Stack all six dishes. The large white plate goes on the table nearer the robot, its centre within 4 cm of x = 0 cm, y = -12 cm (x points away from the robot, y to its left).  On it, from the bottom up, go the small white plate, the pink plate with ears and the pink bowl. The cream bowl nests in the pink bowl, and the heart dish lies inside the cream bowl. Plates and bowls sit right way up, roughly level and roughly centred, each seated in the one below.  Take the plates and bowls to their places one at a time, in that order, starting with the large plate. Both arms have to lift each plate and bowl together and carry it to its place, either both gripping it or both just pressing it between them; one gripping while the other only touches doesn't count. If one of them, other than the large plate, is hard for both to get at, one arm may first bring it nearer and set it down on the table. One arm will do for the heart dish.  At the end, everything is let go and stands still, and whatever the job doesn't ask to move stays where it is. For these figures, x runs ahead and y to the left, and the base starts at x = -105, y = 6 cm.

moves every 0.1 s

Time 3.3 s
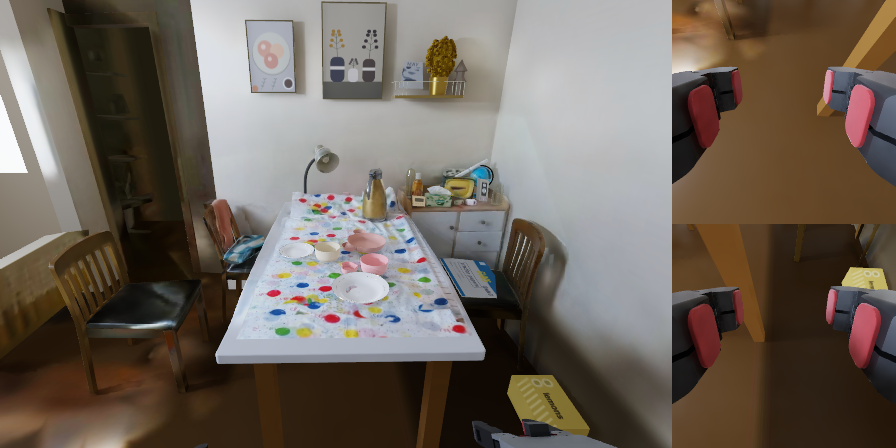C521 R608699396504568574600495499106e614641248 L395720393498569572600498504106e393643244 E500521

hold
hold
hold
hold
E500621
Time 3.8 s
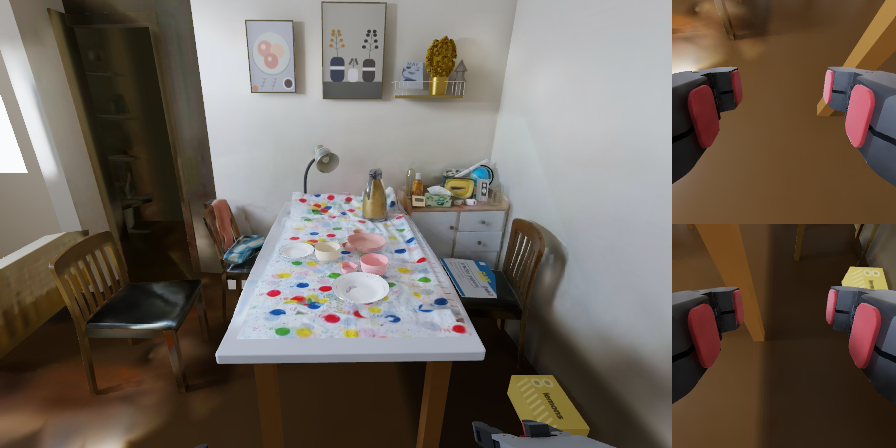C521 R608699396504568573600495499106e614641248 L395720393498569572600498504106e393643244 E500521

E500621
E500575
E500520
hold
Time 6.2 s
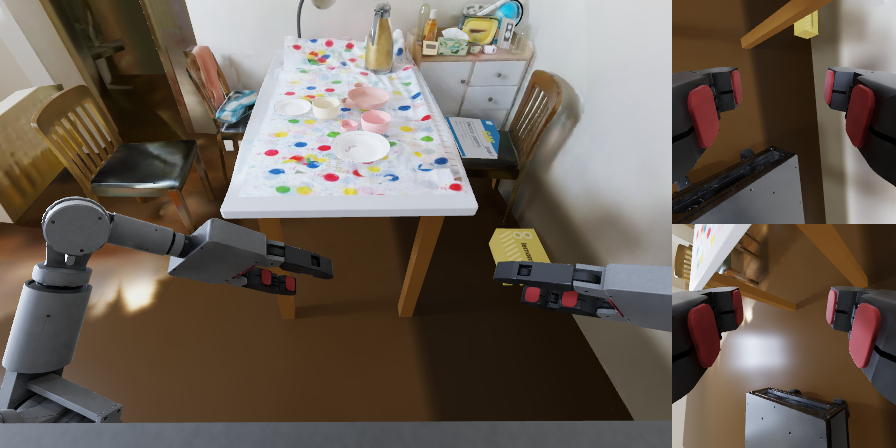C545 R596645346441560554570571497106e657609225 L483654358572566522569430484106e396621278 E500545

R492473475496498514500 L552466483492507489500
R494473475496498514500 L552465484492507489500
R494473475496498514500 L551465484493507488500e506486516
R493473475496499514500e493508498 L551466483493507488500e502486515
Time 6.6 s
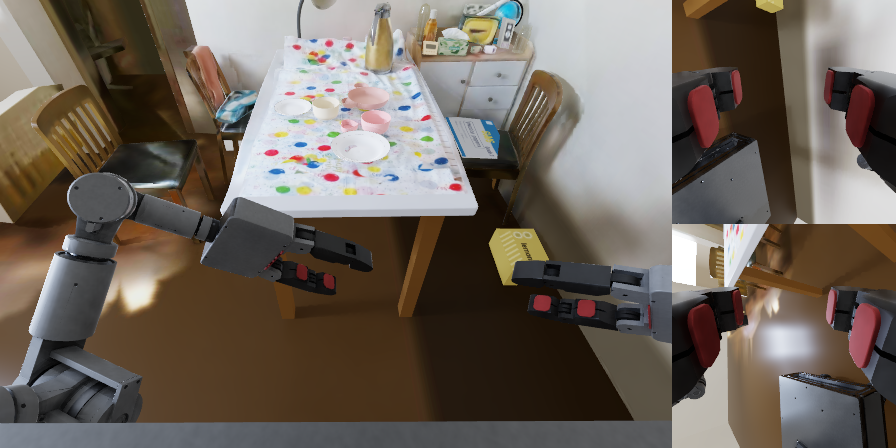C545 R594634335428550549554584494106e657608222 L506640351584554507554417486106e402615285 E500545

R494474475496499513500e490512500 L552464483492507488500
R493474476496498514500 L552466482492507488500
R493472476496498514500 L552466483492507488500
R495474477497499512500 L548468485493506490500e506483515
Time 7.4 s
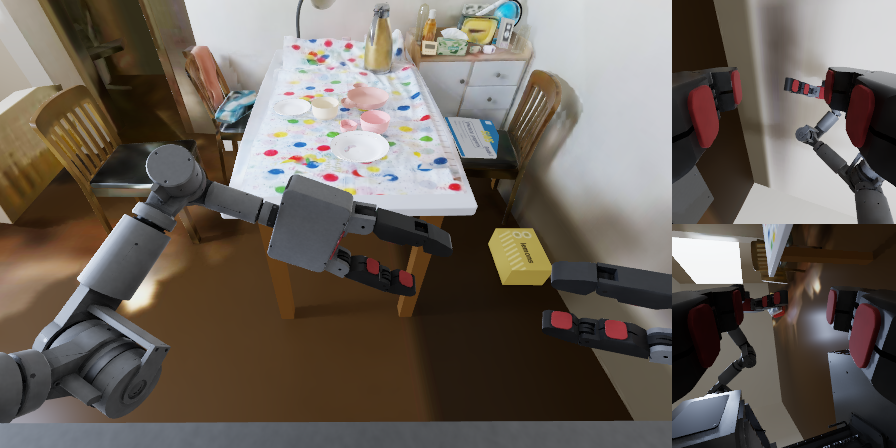C545 R591618320415530543527595488106e652614221 L539619340594530486530405496106e410604295 E500545

L502498500e493498503
Le492499502
hold
B505499502
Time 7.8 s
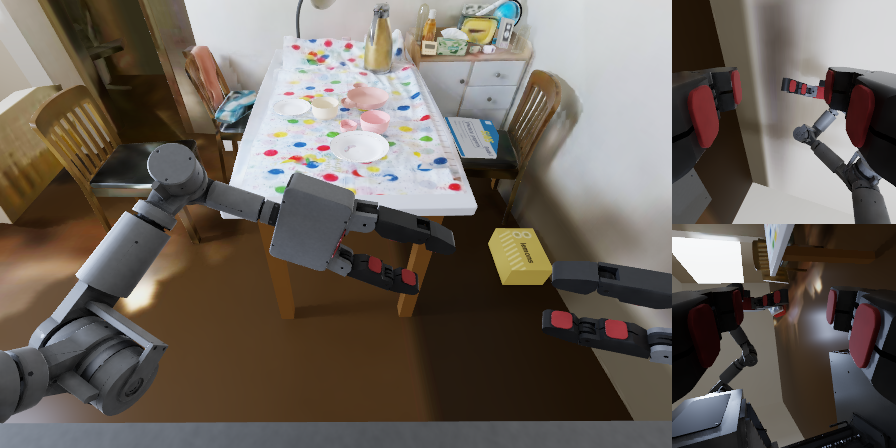C545 R590617319414529543526596488106e652614221 L540618340595529485529404496106e409603296 E500545

B510498504
B515497505
B518496506
B519496507
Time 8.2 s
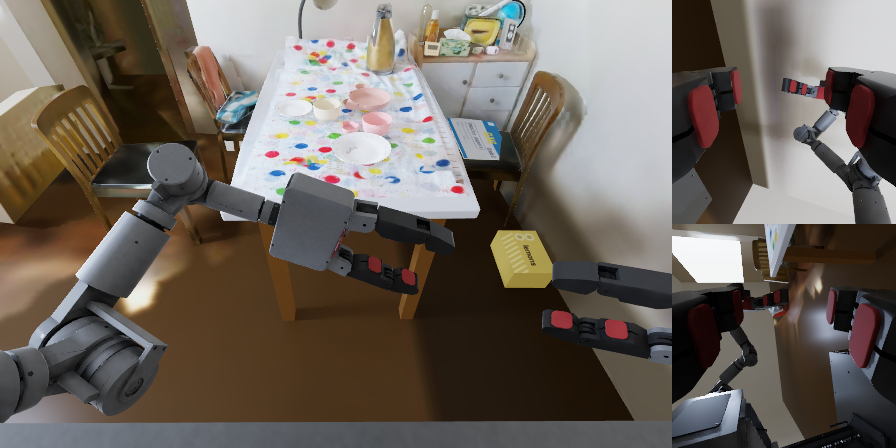C546 R593620324415529543526596488106e654617225 L542621345594529484529404495106e411607302 E500545

B520496508
B520496508
B520496508
B520496507
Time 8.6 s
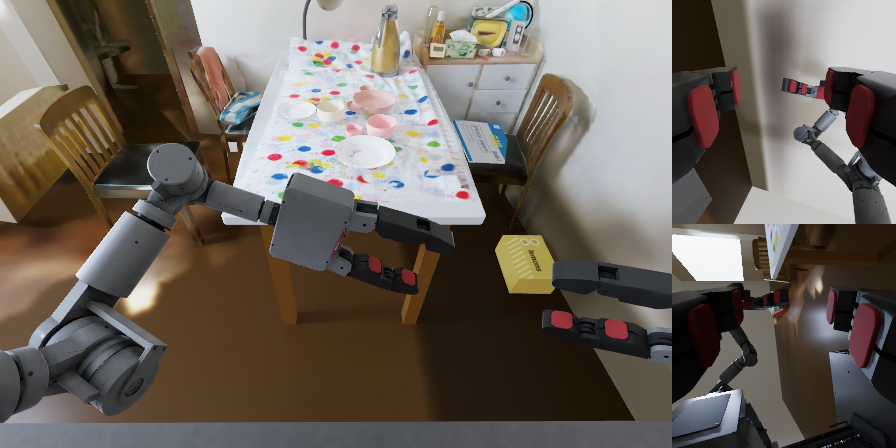C546 R596620326414529542527596488106e658617227 L545621346595529486529404496106e415606300 E500545

B520496507
B519496507
B519496507
B519496508
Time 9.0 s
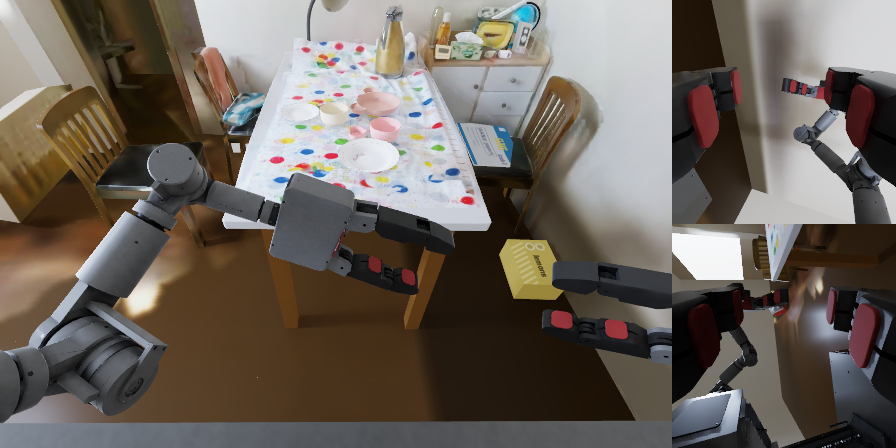C545 R592614324415529543526596488106e653611225 L542615345594529484529404495106e410600302 E500545

B519496508
B520496508
B520496508
B520496507
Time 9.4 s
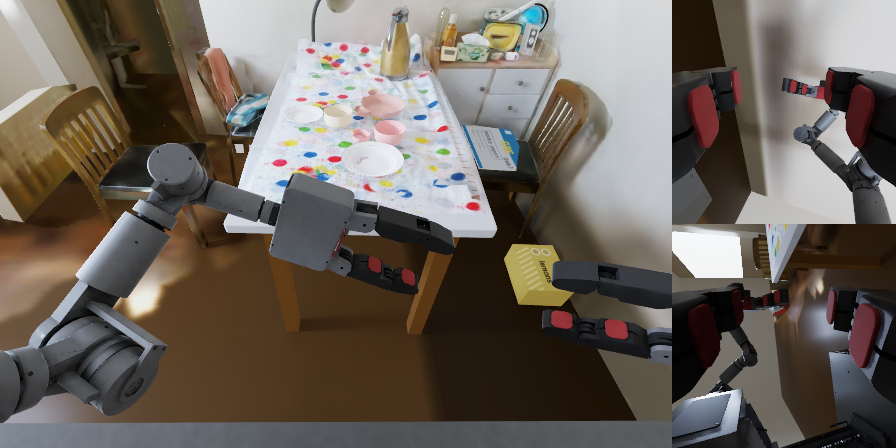C546 R592619323414529542527596488106e654616224 L542620343595529486529404496106e411605298 E500545

B520496507
B519496508
B519496507
B519496507
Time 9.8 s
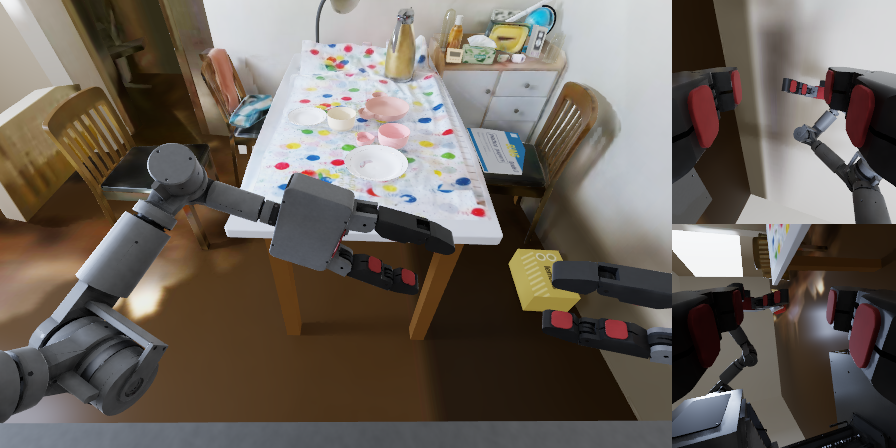C546 R591623321414529541527596488106e654620223 L541624340595529487529404496106e410609294 E500545

B519496508
B520495508
B520495508
B520495508
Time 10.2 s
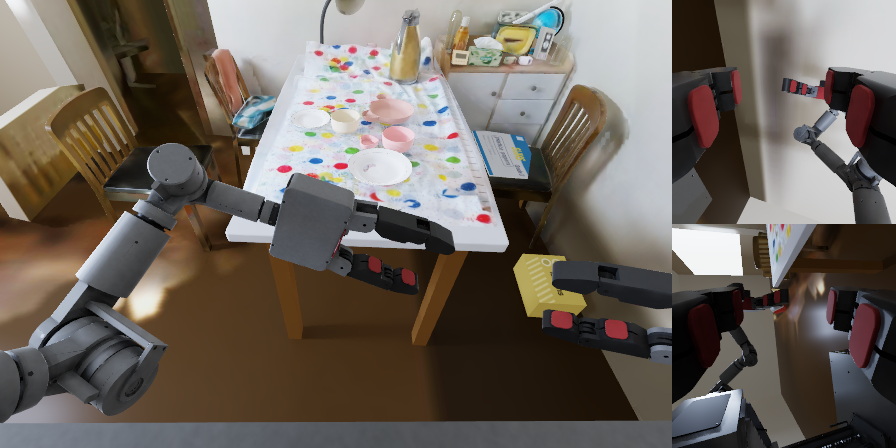C545 R588615321414529543526596488106e650612222 L538616341594529485529404496106e407601297 E500545

B520496507
B520496507
B519496507
B519496507
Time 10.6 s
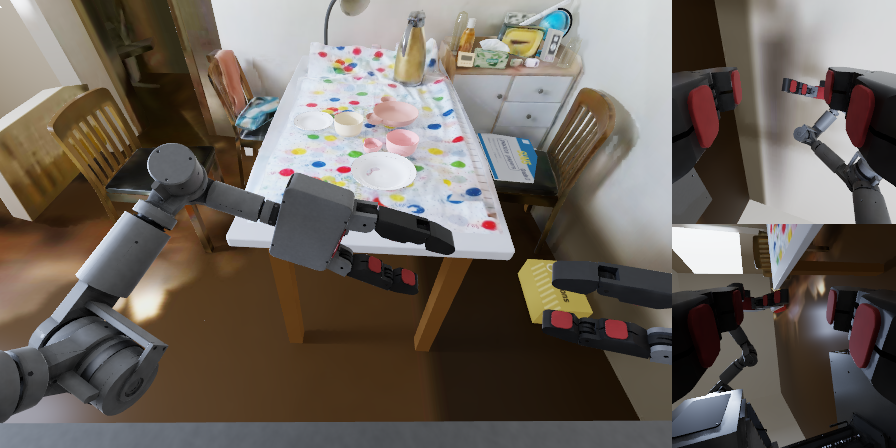C545 R592620323414529542527596488106e654617225 L542621343595529485529404496106e411606299 E500545

B519496508
B519496508
B520496508
B520496508
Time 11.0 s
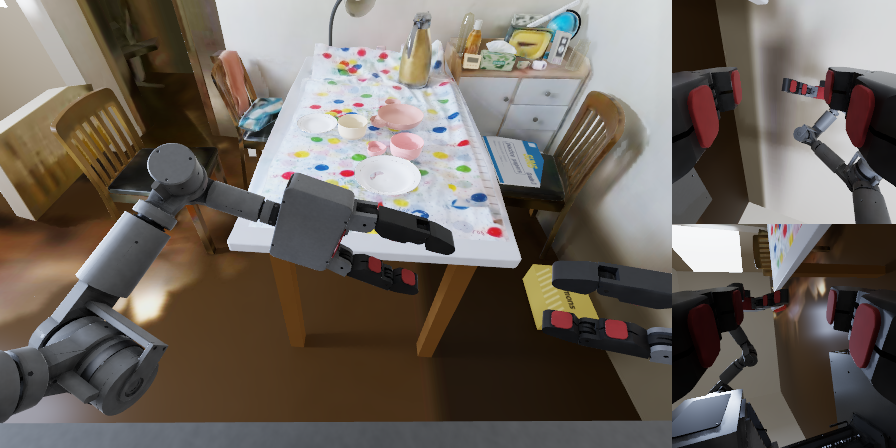C545 R592616321414529543526596488106e654613223 L542617342595529485529404496106e411603297 E500545

B520496507
B520496507
B519496507
B519496507
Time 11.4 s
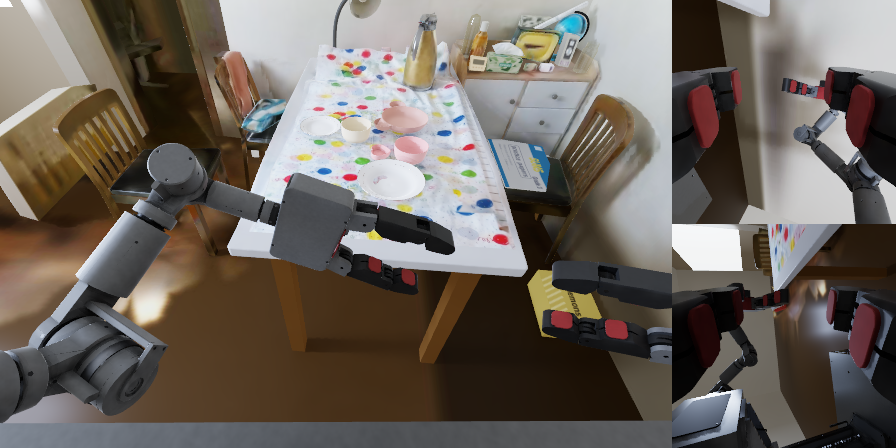C545 R593617326414529542527596488106e654615228 L542618346595529485529404496106e411604302 E500545

B519495508
B519495508
B520495508
B520496508
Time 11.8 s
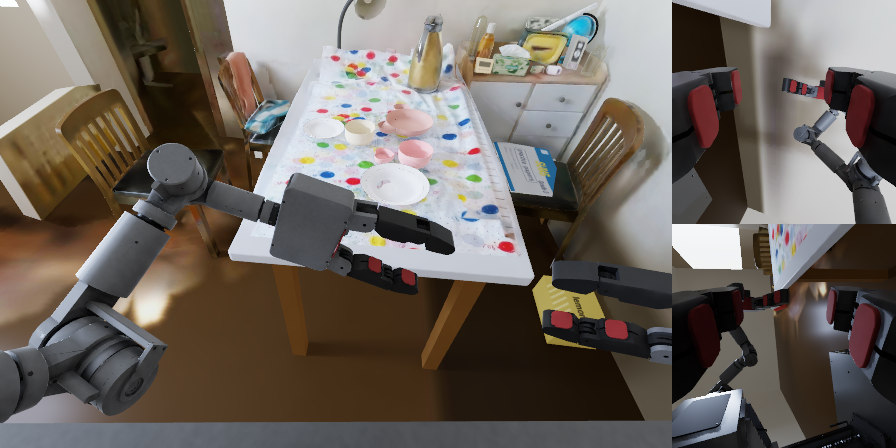C546 R594621319415529544526596487106e653618219 L544622340594529483529404495106e412607299 E500545

B520496507
B519496507
B519496507
B519496507
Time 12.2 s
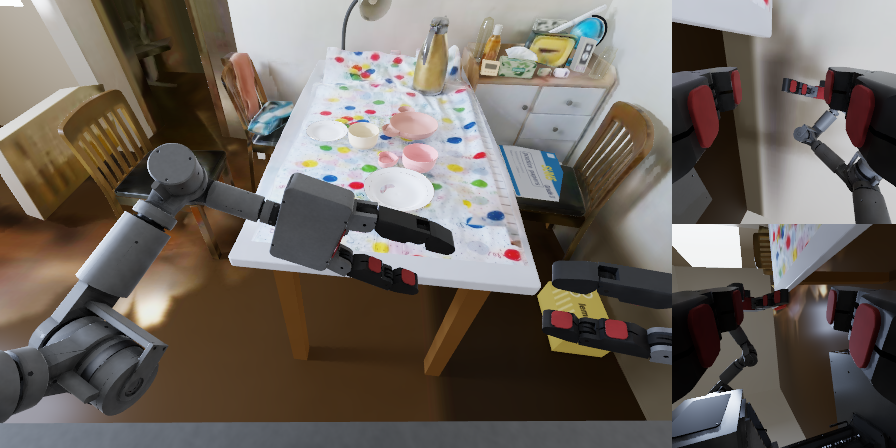C545 R593619324414529543526596488106e655616225 L542620344595529485529404496106e412605300 E500545

B519496508
B520496508
B520496508
B520496508
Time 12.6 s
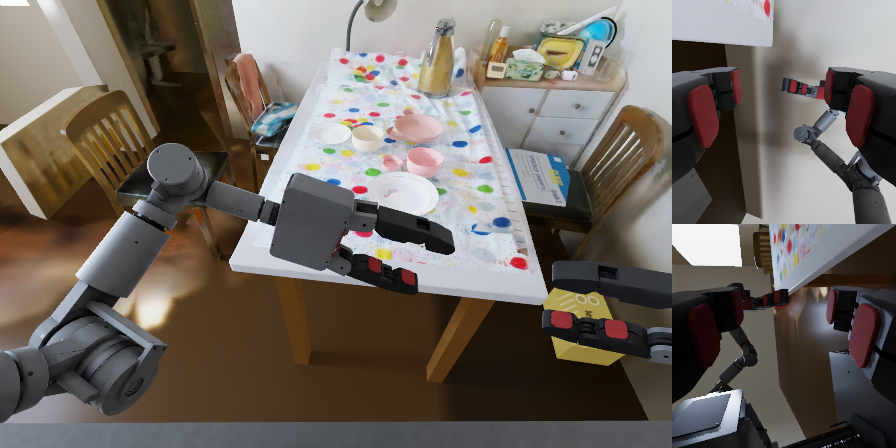C545 R591614327414529543526596488106e652612229 L540615348595529485529404496106e409601304 E500545

B520496507
B519495507
B519495508
B519495508
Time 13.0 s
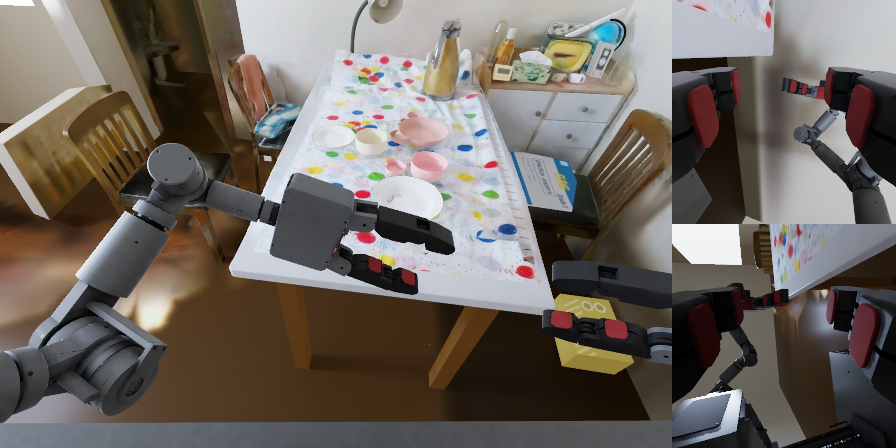C545 R593623326414529542527596488106e656621228 L542624346595529486529404496106e412610300 E500545

B519496508
B519496508
B520496507
B520496507
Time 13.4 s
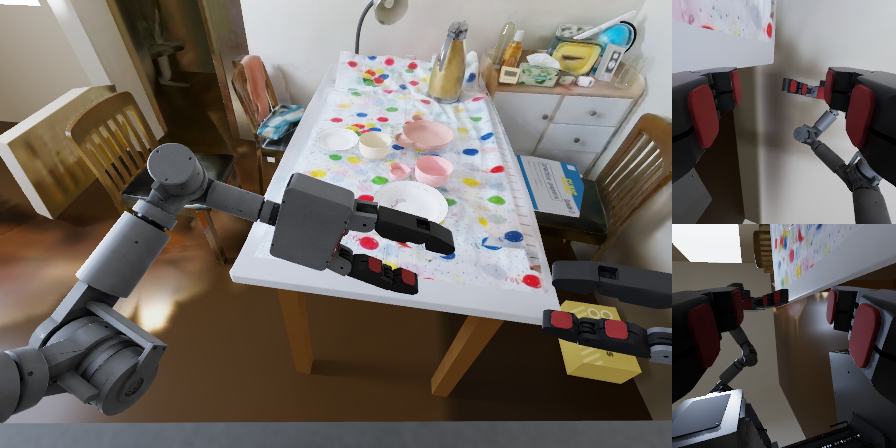C545 R592618323414529542527596488106e654615225 L541619343595529486529404496106e410604297 E500545

B520496507
B520496507
B519496508
B519496508
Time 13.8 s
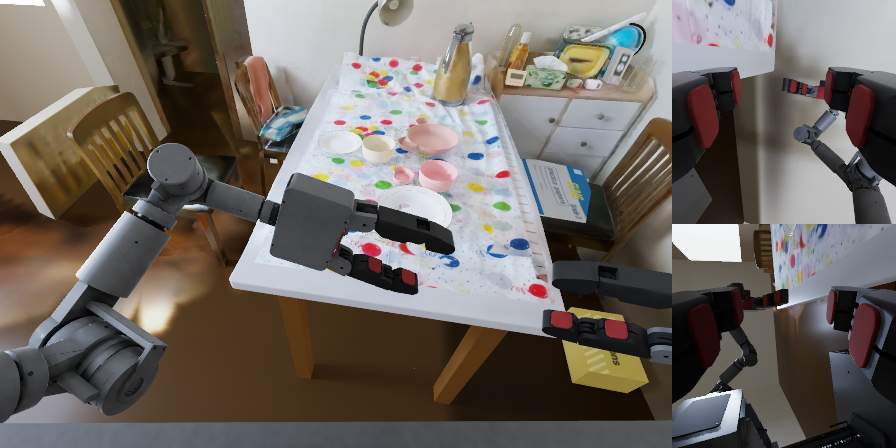C545 R592616323414529542527596488106e653613224 L541617343595529485529404496106e410602298 E500545

B519496508
B519496507
B520497507
B520497507
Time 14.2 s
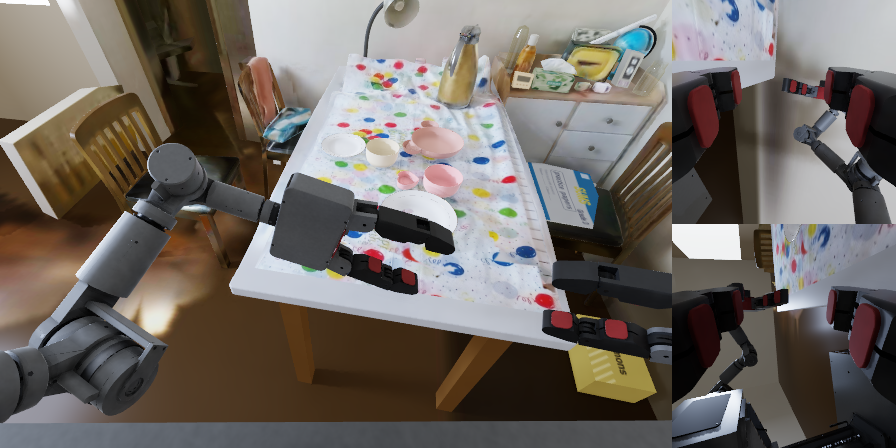C545 R593615321415529544526596487106e652613221 L543616343594529483529404495106e411602301 E500545

B520497508
B520497508
B519497508
B519497508
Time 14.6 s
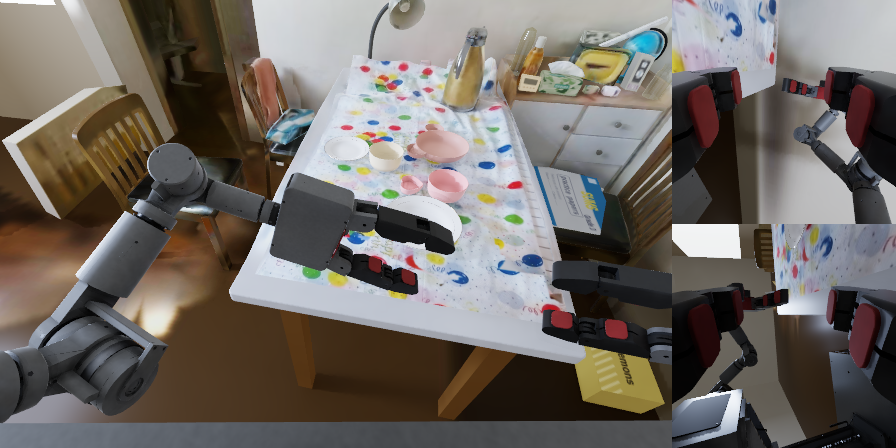C545 R591619324414529543526596488106e652616225 L540620344594529485529404496106e409605300 E500545

B519497507
B520498507
B520498507
B520498507
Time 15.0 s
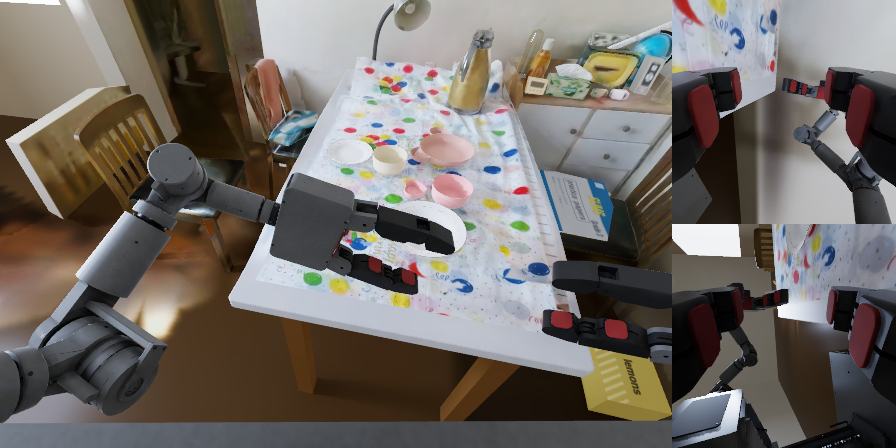C545 R592618323414529543526596488106e654615225 L541619344595529485529404496106e410604299 E500545

B520498508
B520497508
B520497508
B520497508
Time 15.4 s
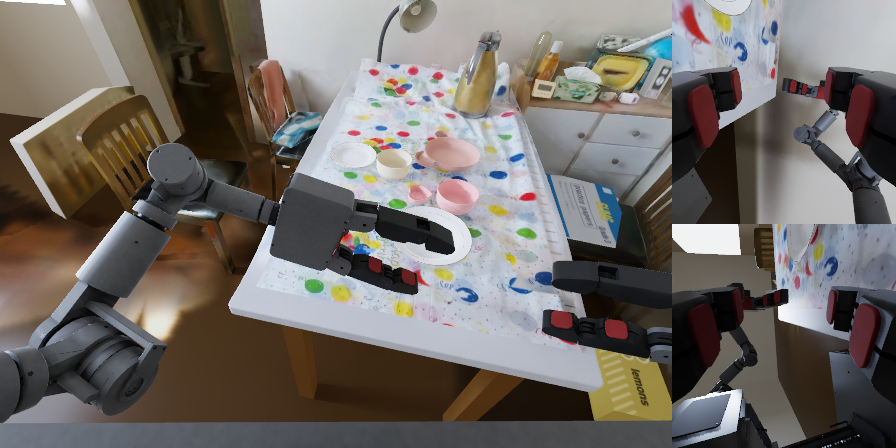C545 R590620322414529542527596488106e652617224 L539621342595529486529404496106e408607297 E500545

B520498507
B520498507
B520498507
B520498507
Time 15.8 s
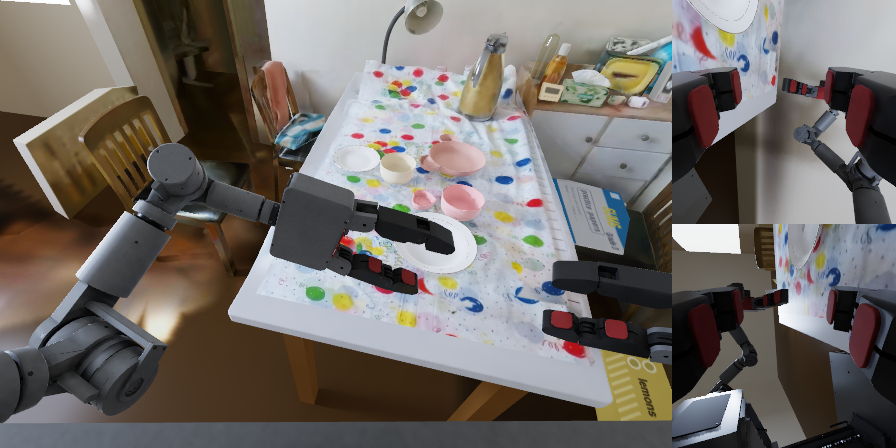C545 R594619322414529542527596488106e656616224 L543620342595529485529404496106e412605298 E500545

B520497508
B519497508
B519497508
B519498508
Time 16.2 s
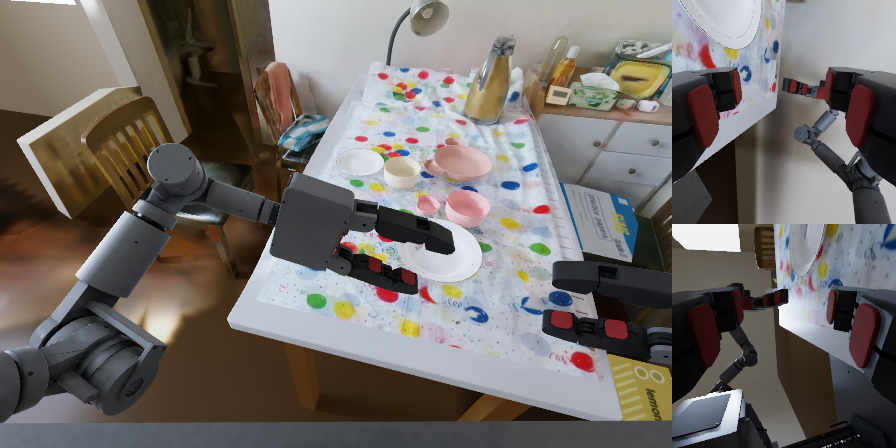C545 R590618322414529542527596488106e652615224 L539619343595529486529404496106e408604298 E500545

B520498508
B520498507
B520498507
B520497507
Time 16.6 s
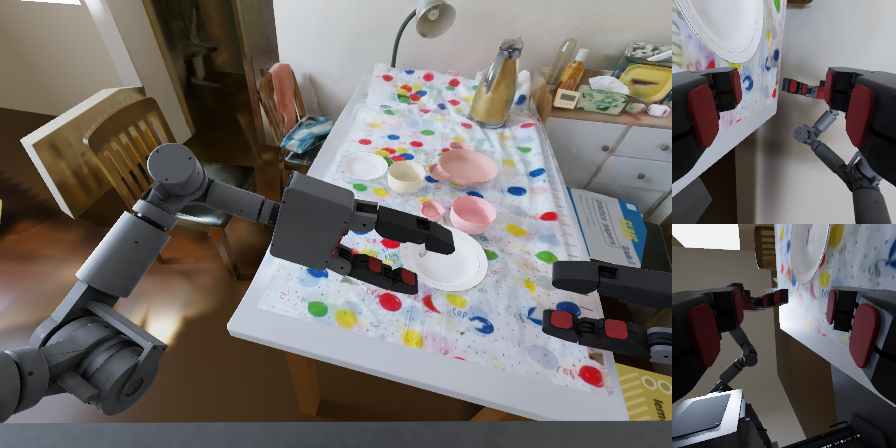C545 R589618327415529543526596488106e650615228 L539619347594529485529404496106e407604304 E500545

B520497508
B520497508
B520498508
B520498508
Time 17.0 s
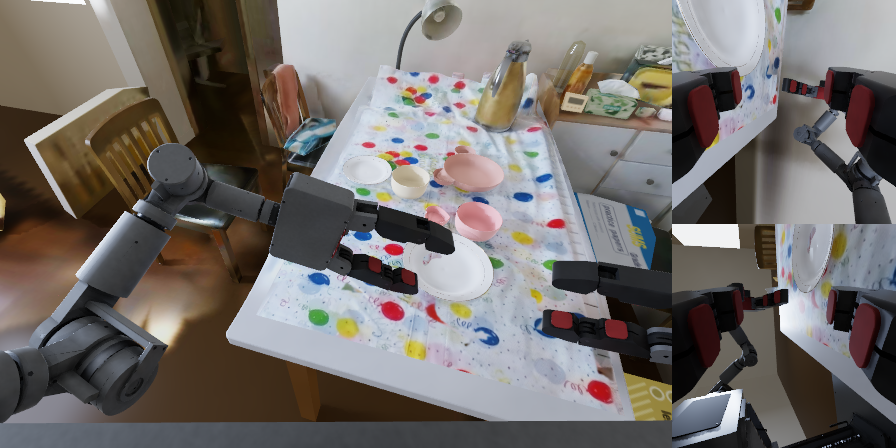C546 R592619322414529542527596488106e654616224 L541620343595529486529404496106e410606298 E500545

B520498507
B520498507
B520497507
B520497508
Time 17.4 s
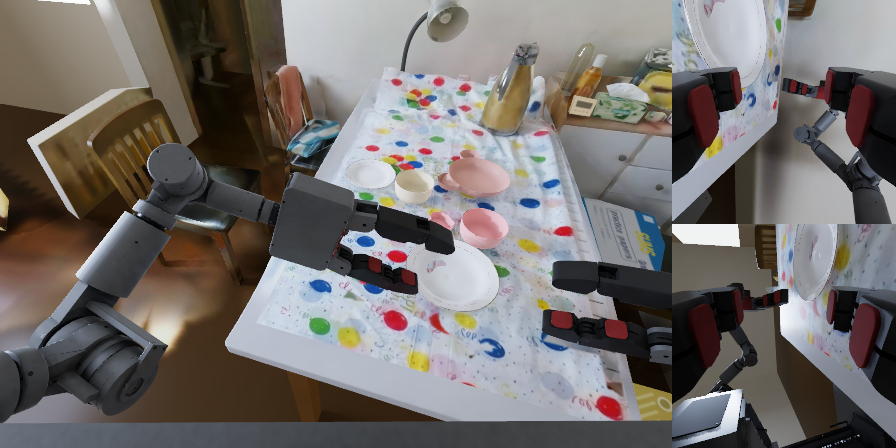C545 R591617322415529543526596488106e651614223 L540618343594529484529404495106e409604300 E500545

B520497508
B520497508
B520498508
B519498507
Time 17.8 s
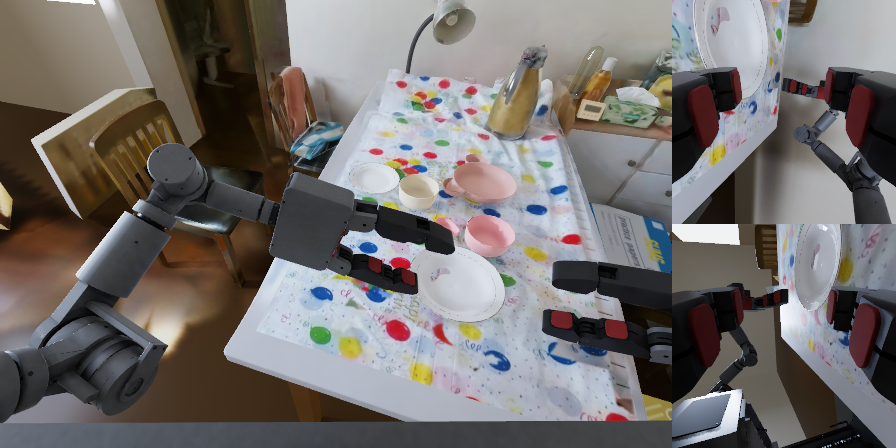C546 R587620321414529542527596488106e649617223 L536621341595529486529404496106e406606296 E500545

B519498507
B519498507
B520497508
B520497508
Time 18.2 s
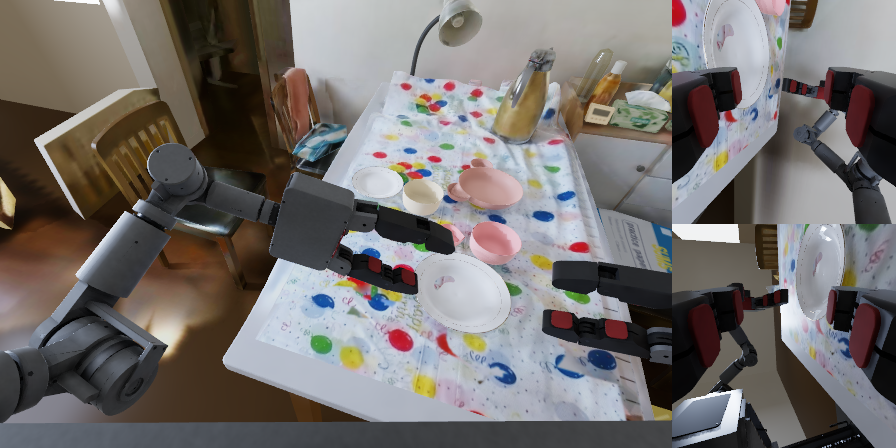C546 R593618318414529543526596488106e654615219 L542619338595529485529404496106e411605294 E500545

B520497508
B520497508
B520498507
B520498507
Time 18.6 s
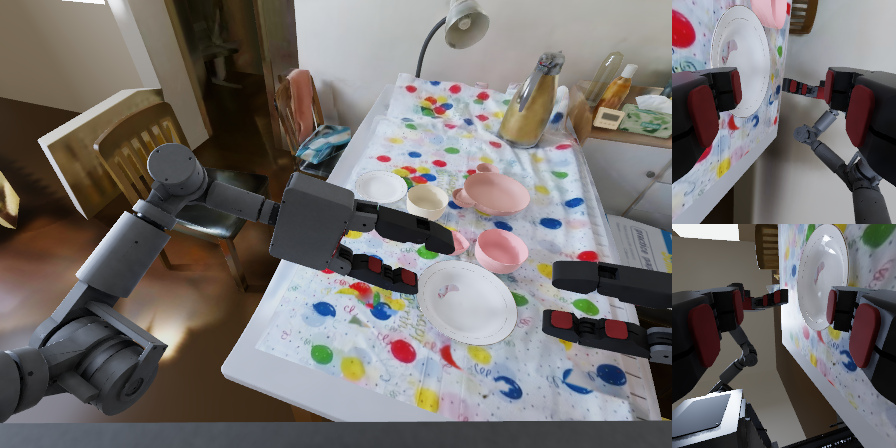C545 R590621321414529542526596488106e651618223 L539622342595529485529404496106e408607297 E500545

B520498507
B520497507
B520497508
B515498506
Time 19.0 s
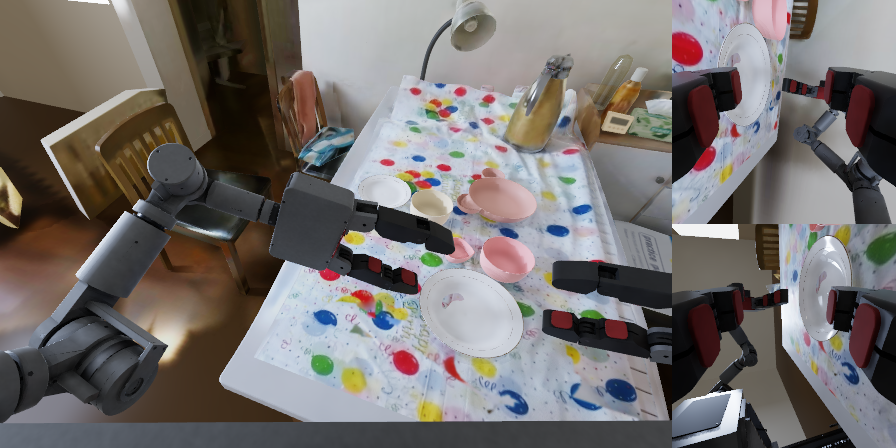C545 R595617327414529542527596488106e657614229 L544618348595529486529404496106e413604303 E500545

B510499504
B505500503
hold
hold
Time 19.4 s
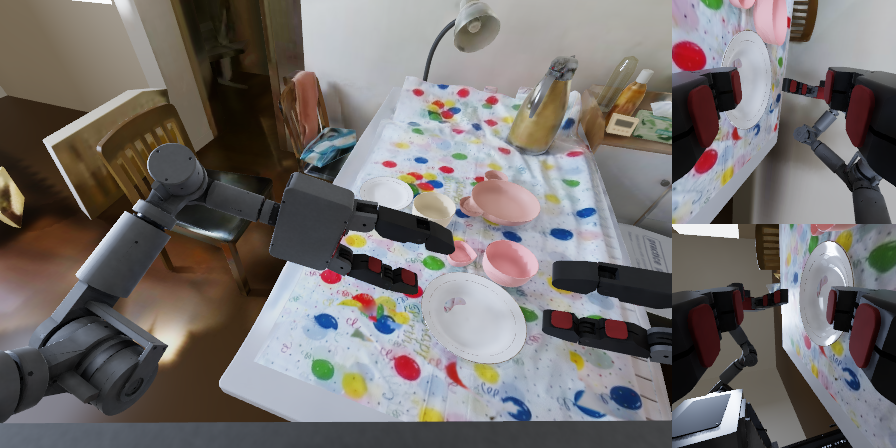C545 R593618320414529542526596488106e655615221 L543619340595529485529404496106e412604296 E500545

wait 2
R501504504499503499500 L502504503
R501510509498507497500 L505508506
R501512510498508497500 L505510508
R502512510498507497500e488508495 L505509507e492492507
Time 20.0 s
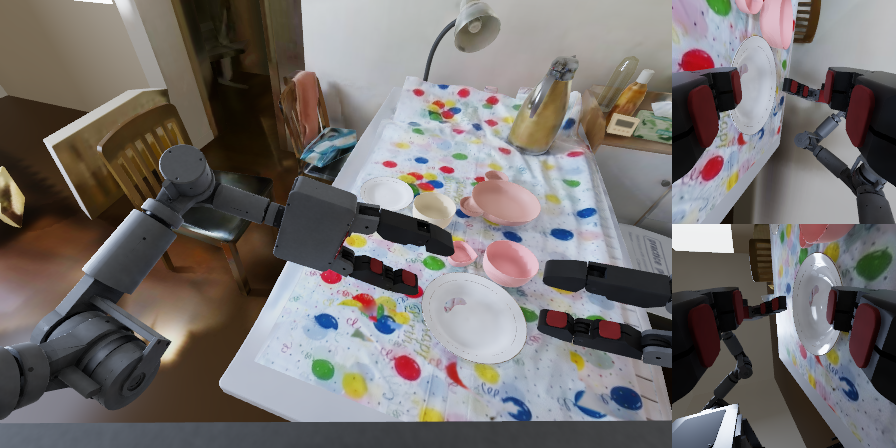C545 R594622323419533549529594483106e652617218 L544623343594529485529404496106e413602297 E500545

R500517506498504498500e487510500 L504515504e488497505
R499523502 L503519500
R496516501 L505514499
R493507502 L507507497
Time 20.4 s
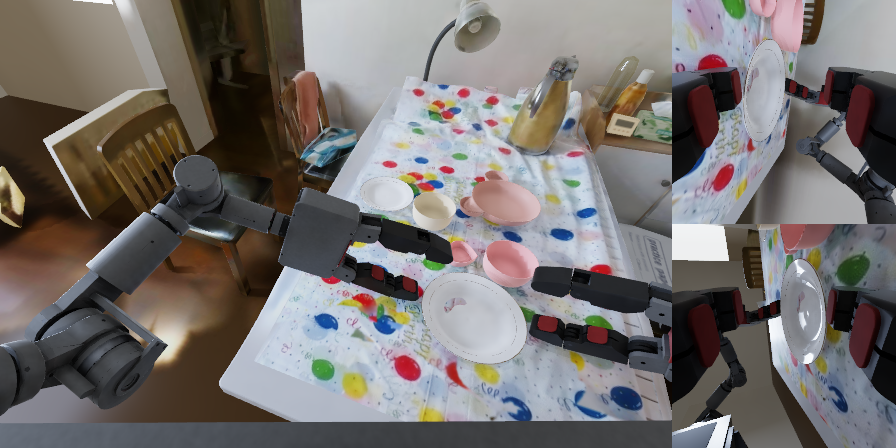C545 R593629325421535551529594480106e647620217 L546629343594529486529404496106e411602298 E500545

R492501503 L507502497e494500501
R494498503e494506507 L506498497e491499503
R496497502e495505508 L504496498
R496495501 L504495498
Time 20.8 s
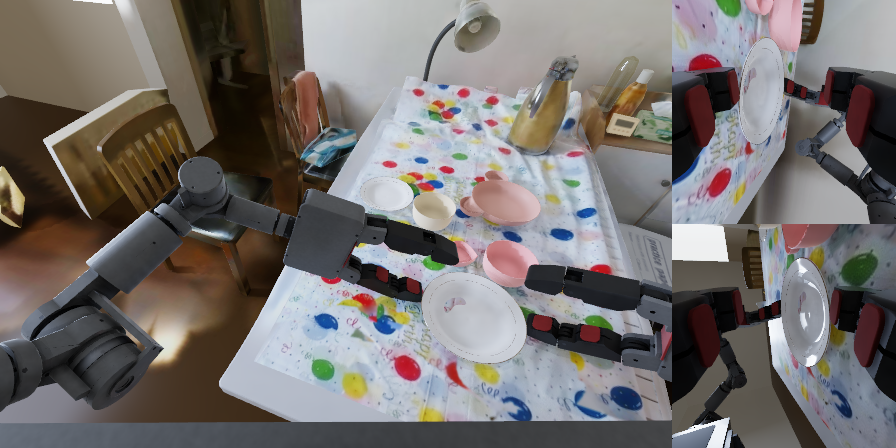C545 R592629326422536551530593481106e646622219 L548629343594530486529405495106e410601299 E500545

R497493500 L502493499
R499492499 L501492500e490496504
R499488500 L500488500e488494506
R499484500 L500484500
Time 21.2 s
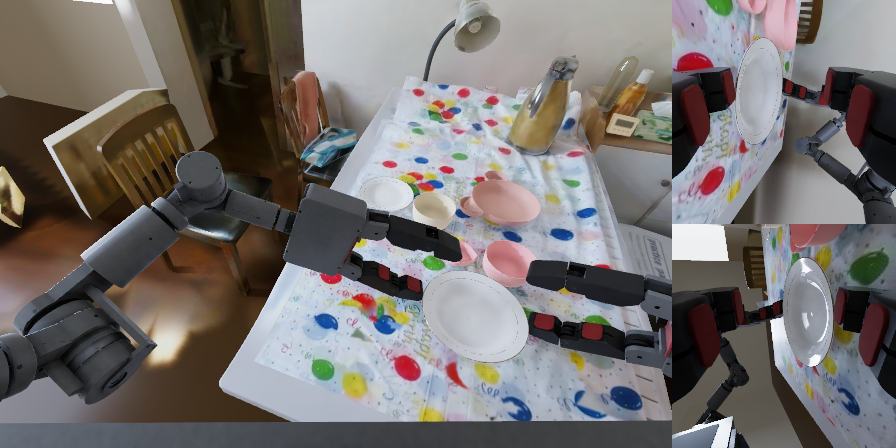C545 R591625326422536551530593480106e647621220 L548625343594530486530405495106e408599301 E500545

R499480500 L500480500
R499477500 L501477499
R500485500 L501486500
R500495500 L500496500e494498502
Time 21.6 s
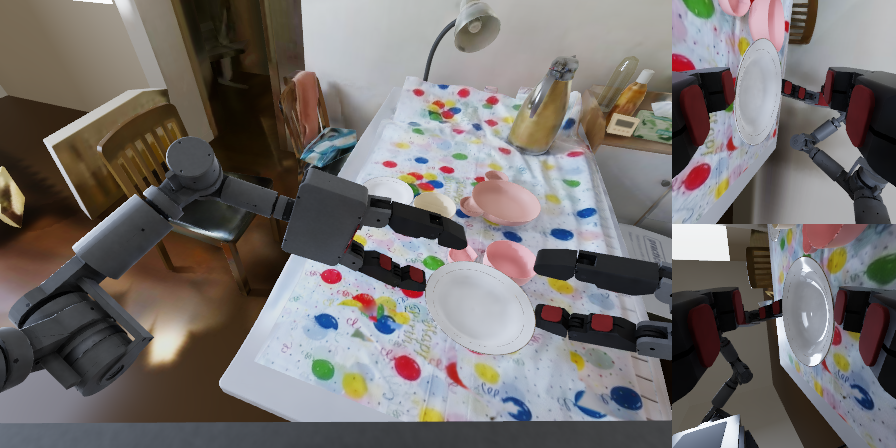C545 R591619326422536551530593481106e651619221 L548619343594530486529405495106e407596302 E500545

Le494499501
hold
hold
hold
R502500496 L504500496500499501500
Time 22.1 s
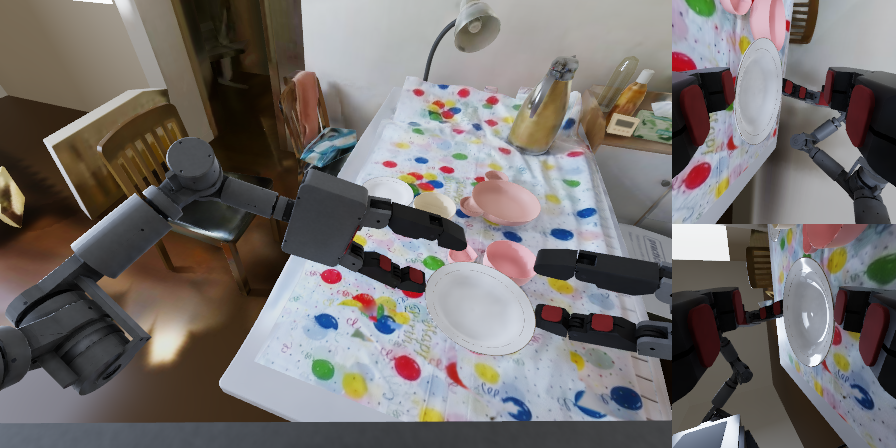C545 R591618326422536551530593481106e651619221 L549619343594530486530405495106e406596302 E500545

R505500494 L507501493
R512501488500501501500 L513503488500498501500
R517503483500502500500 L518504483500498502500
R520505480500502500500 L522506479500498502500e498505498
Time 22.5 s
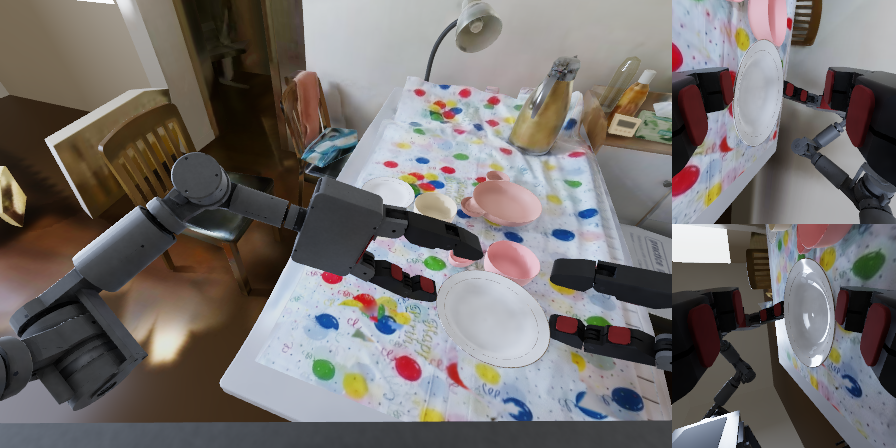C545 R597619320423535552529593480106e650618216 L555620337594532489532405496106e406600301 E500545

R522506478500502500500 L523508478500497502500e498504498
R519507481500502500500 L519508482499498502500
R516507485 L515508486500499502500
R509506491500501501500 L509507492
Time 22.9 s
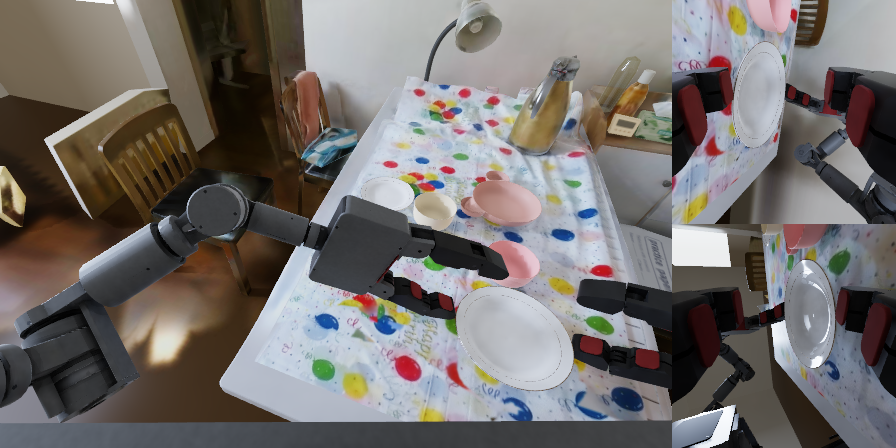C545 R604622313424535554529594480106e649618211 L562623330593535491535406496106e406601300 E500545

R504506495 L504506497
R501508498 L501508499
R501509500 L500509499
R500508500e492508508 L500507499
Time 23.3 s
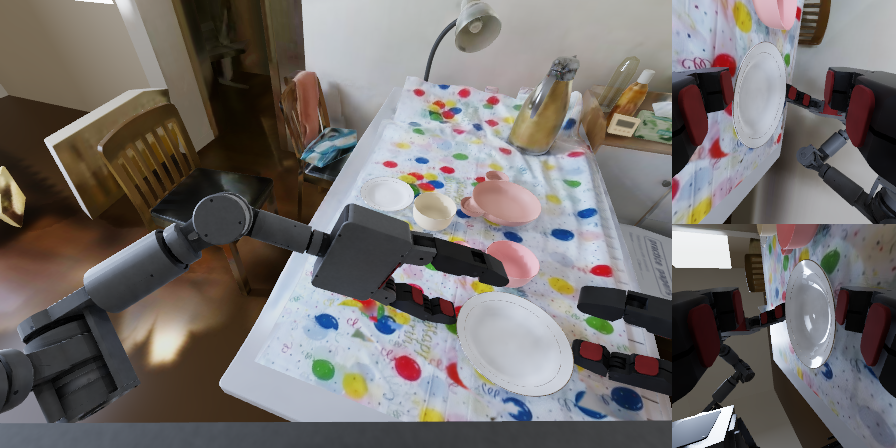C545 R605626312424535555528594480106e646619210 L563627329593535491535406496106e407603299 E500545

R500507499e492509509 L500506500
R502505499 L498505501
R504504499 L496504501
R505504498 L495503501
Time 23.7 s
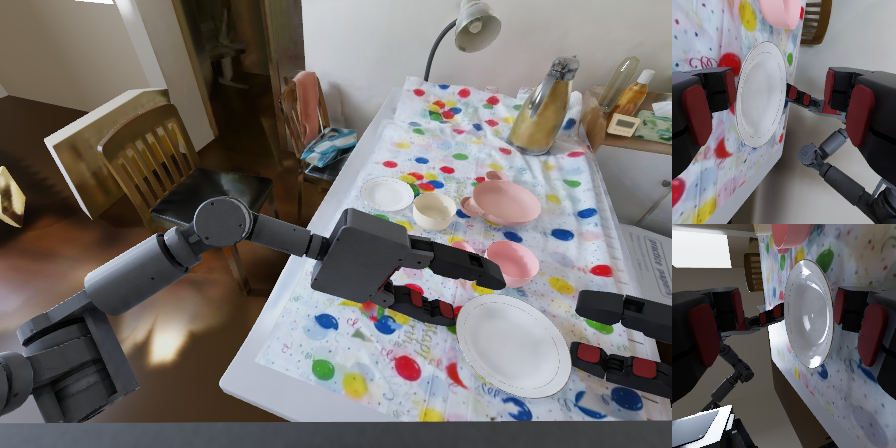C545 R606628312423535554528594480106e645621213 L562629329593535491535406496106e406604298 E500545

R505504497 L495504502
R507502497e499503508 L493503503
R509501497e500503510 L491502504
R505501498 L495501502
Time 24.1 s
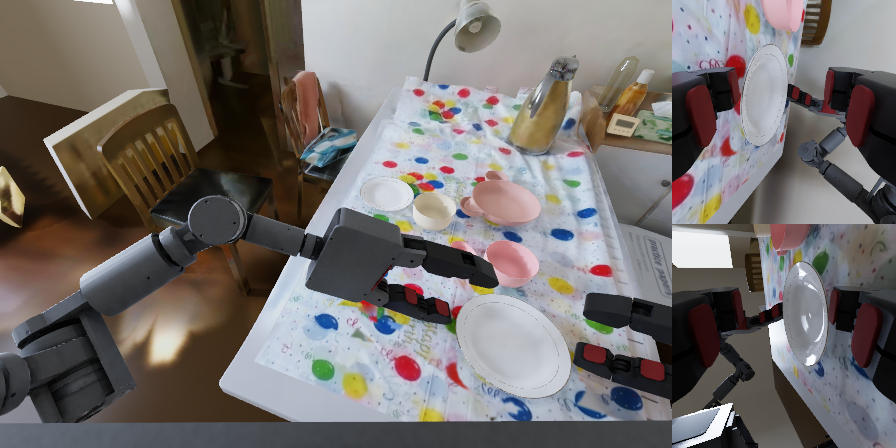C545 R608628311423534554527594480106e645622215 L560629330593535491534406497106e405604298 E500545

R502501499
hold
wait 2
R500496500 L499495500
R500490500 L499490500
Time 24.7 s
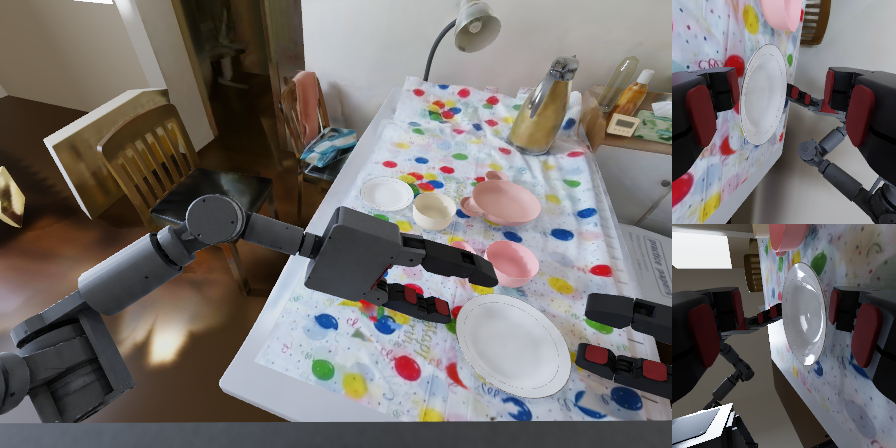C545 R608628311423534554528594479106e646621215 L560628330593534491534406497106e404604298 E500545

R498483508 L496484506500498500500
R495478516 L493478512500496500500
R490479533500502499500 L487480523500492500500
R485483547 L481484532500490500500
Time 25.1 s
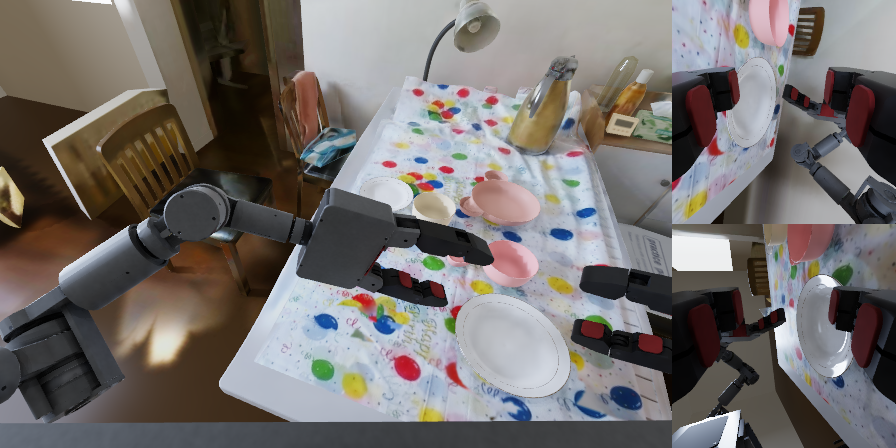C545 R605619321424535555528594479106e649620221 L556619337594534498534406500106e400603299 E500545

R483486556501502500500 L478487538500489500500
R480489560 L477489541500487500500e489507494
R479492561500502500500 L476492543500487500500e492510492
R479493562 L476495544501487501500
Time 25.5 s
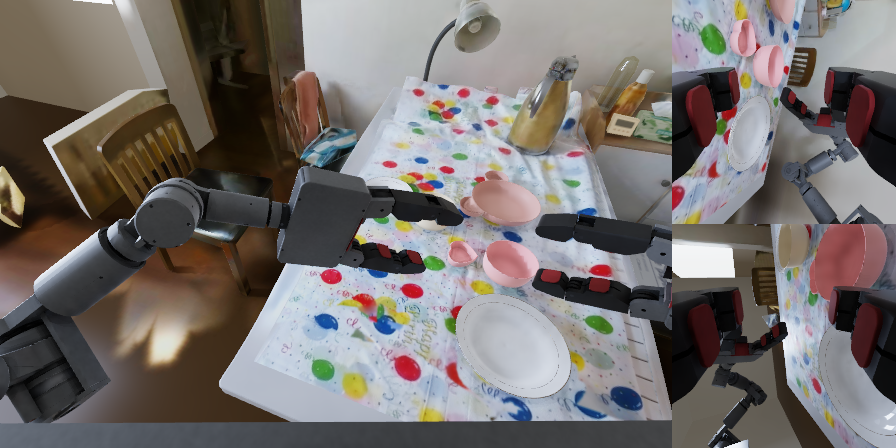C545 R596615346426534557527594479106e651619237 L546615354593534516534406506106e394605297 E500545

R479494563500502500500 L477496542500487500500
R479495564500503499500 L477497544500486500500
R477496563500503500500 L477498543500486500500
R476496563501502500500 L478498543501487500500
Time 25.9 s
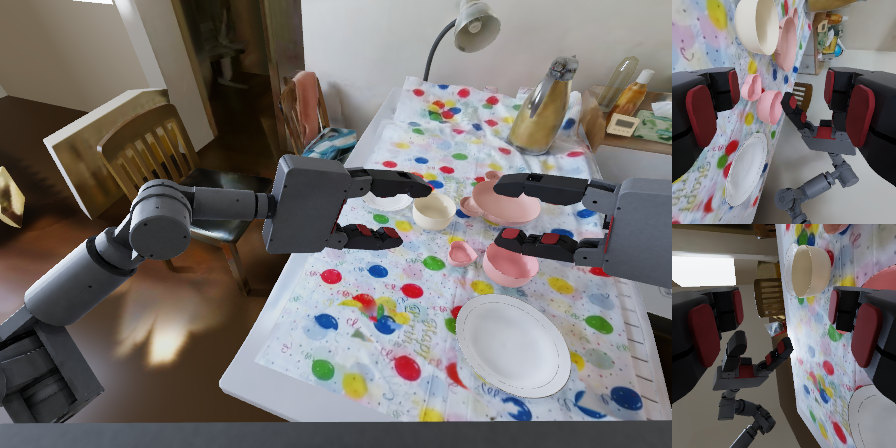C545 R586613373428534560526594477106e647617256 L536614372587535534532406513106e393607295 E500545

R477496563501502499500 L478498543501487500500
R477497562500502499500 L478498544500486501500
R476496562500503500500 L480497543500487500500
R475497562 L480497543500487500500e517506495
